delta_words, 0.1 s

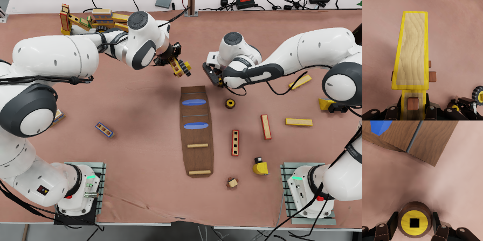R 185 1044 561, 0 100 1, -48 0 88, 57. L -59 873 583, 26 94 21, 83 -33 46, 32. Camera 1057, -2 95 31, 100 3 0

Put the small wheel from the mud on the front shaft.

R tipaway 0 close 41 L right 0 close 32
